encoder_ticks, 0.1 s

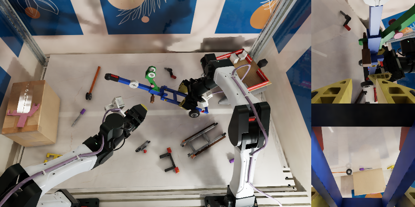R joints 8 127 109 -71 -44 103, 410 -127 119, -9 69 -72, -99 2 14, 64. L joints -42 82 38 27 -6 -70, 333 32 183, 78 -55 -29, 1 -46 89, 25. Camera -37 -10 905, 48 -1 -88, -2 -100 0
2138,3488,3291,1236,1552,3221,64,1573,2980,2478,2359,1978,1255,25

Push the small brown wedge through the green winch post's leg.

2138,3488,3291,1236,1552,3221,23,1614,2968,2426,2497,2069,1366,65
